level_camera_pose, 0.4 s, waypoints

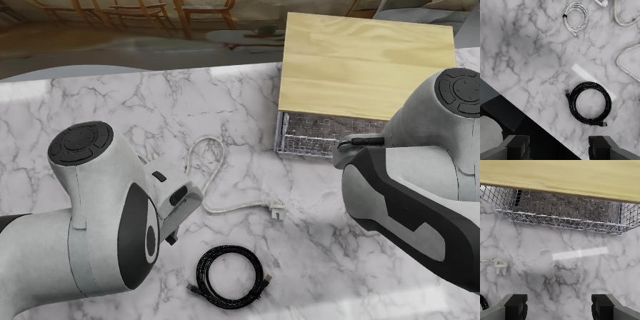R 247 711 350, -1 99 16, 100 1 3, 50. L -128 704 202, 13 98 -13, 68 0 73, 44. Camera 960, 0 89 45, 100 0 0
R562678338499599516600501503050 L468676300513598487568500573044

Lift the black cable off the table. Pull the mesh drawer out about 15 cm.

R562694357498595532600503496050 L482694296531595492523500597044
